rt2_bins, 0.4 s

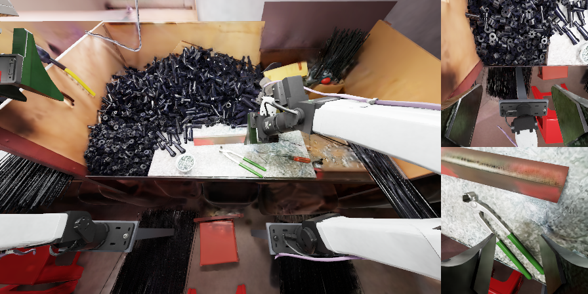R 305 -176 77, 42 40 -82, 26 -91 -31, 54. L 272 348 309, 46 -3 -89, -2 -100 2, 87. Camera 20 -63 505, 52 1 -86, 1 -100 -1

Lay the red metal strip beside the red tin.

0 147 152 129 118 165 43 68 128 128 128 128 128 128 0
